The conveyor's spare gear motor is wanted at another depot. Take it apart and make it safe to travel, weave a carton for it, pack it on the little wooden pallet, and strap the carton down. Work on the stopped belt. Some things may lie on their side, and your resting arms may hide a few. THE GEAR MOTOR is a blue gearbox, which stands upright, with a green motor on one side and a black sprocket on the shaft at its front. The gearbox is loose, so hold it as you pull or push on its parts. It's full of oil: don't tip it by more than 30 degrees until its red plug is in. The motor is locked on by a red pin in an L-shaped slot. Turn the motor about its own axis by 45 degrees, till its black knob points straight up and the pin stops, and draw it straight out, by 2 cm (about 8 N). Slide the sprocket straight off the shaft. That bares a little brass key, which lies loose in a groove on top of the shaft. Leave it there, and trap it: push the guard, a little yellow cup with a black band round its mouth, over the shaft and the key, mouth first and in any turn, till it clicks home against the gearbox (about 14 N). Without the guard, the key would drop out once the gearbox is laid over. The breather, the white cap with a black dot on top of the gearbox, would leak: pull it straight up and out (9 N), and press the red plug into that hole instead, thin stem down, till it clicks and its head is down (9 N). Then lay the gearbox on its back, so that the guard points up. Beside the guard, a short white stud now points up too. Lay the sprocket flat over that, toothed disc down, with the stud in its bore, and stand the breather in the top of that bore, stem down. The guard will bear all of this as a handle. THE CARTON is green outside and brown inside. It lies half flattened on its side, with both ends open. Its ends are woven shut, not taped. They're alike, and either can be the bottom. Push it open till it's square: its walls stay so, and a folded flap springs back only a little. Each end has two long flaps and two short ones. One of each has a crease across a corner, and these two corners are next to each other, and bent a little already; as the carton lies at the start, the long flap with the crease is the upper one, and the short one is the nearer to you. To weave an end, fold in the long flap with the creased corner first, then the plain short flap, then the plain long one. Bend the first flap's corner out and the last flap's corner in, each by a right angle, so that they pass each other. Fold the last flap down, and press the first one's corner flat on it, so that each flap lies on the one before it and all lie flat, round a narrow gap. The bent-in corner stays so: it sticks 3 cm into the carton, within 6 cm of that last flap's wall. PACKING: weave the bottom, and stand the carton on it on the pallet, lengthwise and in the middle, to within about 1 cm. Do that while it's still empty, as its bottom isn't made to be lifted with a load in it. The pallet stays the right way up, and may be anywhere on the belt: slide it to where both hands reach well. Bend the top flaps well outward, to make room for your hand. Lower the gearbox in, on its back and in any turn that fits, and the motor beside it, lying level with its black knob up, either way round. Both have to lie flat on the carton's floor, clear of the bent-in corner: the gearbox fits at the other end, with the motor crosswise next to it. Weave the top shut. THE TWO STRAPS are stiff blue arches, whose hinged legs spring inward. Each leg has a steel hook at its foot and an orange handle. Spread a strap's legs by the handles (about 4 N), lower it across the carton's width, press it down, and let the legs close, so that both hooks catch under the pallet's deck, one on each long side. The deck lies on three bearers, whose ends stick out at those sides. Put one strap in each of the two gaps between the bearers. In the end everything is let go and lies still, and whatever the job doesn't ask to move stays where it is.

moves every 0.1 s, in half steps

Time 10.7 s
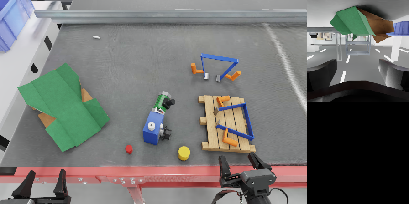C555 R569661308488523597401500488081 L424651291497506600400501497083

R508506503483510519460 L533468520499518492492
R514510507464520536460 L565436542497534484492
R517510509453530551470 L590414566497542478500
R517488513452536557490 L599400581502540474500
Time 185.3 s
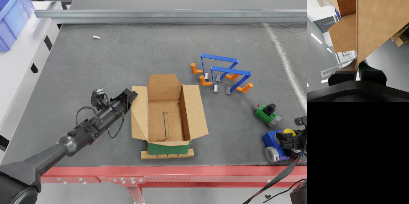C555 R623669332490574566401500485042 L484649361553524581463593497003

R500502498500500498460
R502500498500500498460
hold
hold
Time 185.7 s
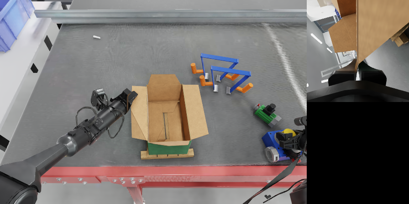C555 R623669332490574566401500484042 L484649361553524581463593497003

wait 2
R504470502502502498490
R508440505504502496490
R497416510504504496490
R485396517506502496490
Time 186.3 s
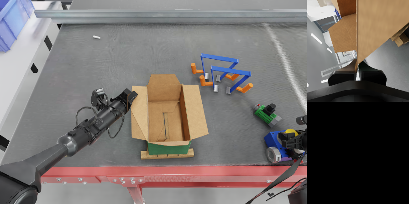C555 R623667330492576564401501485042 L484649361553524581463593497003

R458374529510502499490
R437364540512502499490
R419360545514504499490
R415362547514506499490
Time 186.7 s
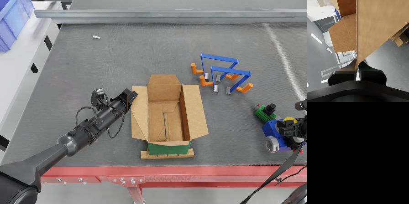C555 R616652334493576565401502487042 L484649361553524581463593497003

R413366546516506499490
R413368548516508499490
R413370550520510497490
R410368552522510497490
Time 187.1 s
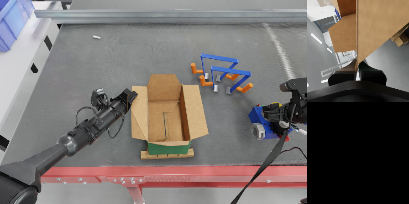C555 R599639340491576564401500486042 L484649361553524581463593497003

R406370554524510498490
R406368556526512498490
R402372556528512500490
R400376558530512502490
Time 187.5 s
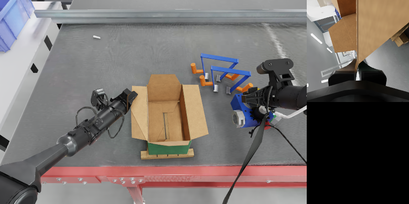C555 R578626346492577564401500487042 L484649361553524581463593497003

R398386559530512502490
R398394563530510502490
R398402563530510504490
R396404563532510504490
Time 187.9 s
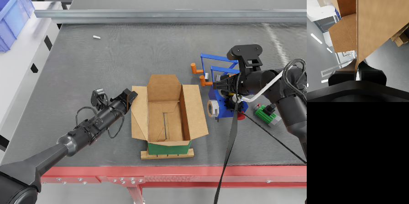C555 R558622352493578562401499490042 L484649361553524581463593497003

R398412563532510504490
R398418563534508504490
R406430560534508506490
R412438556536506506490
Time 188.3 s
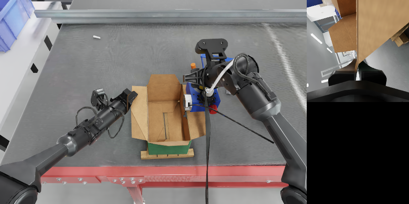C555 R540624358495579561400499493042 L484649361553524581463593497003

R419446547534506506490
R421448539532504504490
R422444533532504504490
R422444531530502506490
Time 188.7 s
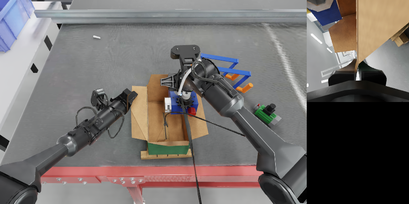C555 R524631360497581559400501494042 L484649361553524581463593497003

R436440528530502506490
R450442527530504506490
R468446526528504504490
R478446525526504504490
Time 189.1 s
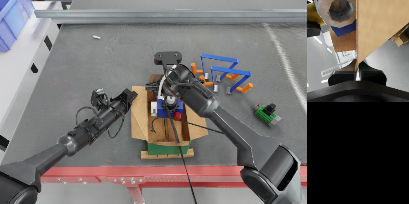C555 R514639359499583556400502495042 L484649361553524581463593497003

R494424528530502504490
R504406528534502506490
R510396529538502508490
R512394527538500508490
